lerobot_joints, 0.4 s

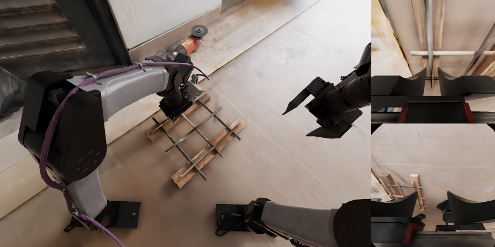R joints -28 90 84 -70 0 20, 269 -355 188, 22 -11 -97, -73 -68 -9, 86. L joints -29 118 89 -53 3 19, 342 41 54, 10 -13 -99, -74 -67 1, 32. Camera 68 -15 578, 43 0 -90, 3 -100 1
{"right_j1.pos": -27.6, "right_j2.pos": 90.0, "right_j3.pos": 84.3, "right_j4.pos": -70.1, "right_j5.pos": -0.5, "right_j6.pos": 20.2, "right_grip.pos": 99, "left_j1.pos": -29.1, "left_j2.pos": 117.8, "left_j3.pos": 89.2, "left_j4.pos": -52.8, "left_j5.pos": 3.3, "left_j6.pos": 18.6, "left_grip.pos": 37}

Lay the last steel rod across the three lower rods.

{"right_j1.pos": -27.6, "right_j2.pos": 90.0, "right_j3.pos": 84.3, "right_j4.pos": -70.1, "right_j5.pos": -0.5, "right_j6.pos": 20.2, "right_grip.pos": 100, "left_j1.pos": -28.4, "left_j2.pos": 111.2, "left_j3.pos": 92.0, "left_j4.pos": -56.0, "left_j5.pos": 2.9, "left_j6.pos": 17.9, "left_grip.pos": 36}
